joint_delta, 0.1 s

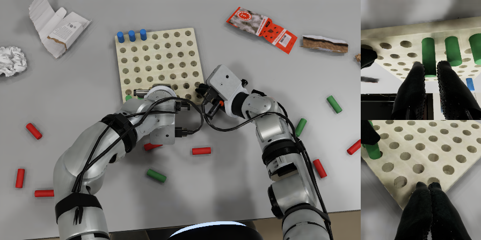R joints -33 -16 13 50 4 7 40, 407 -61 23, 59 64 -49, 74 -67 2, 0. L joints -74 20 -91 36 57 -21 -36, 394 21 49, 52 -8 -85, 13 99 -2, 12. Camera 7 31 963, 34 -4 -94, -11 -99 0

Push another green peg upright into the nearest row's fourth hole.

R504499504504497514500500 L529507489463535562488488
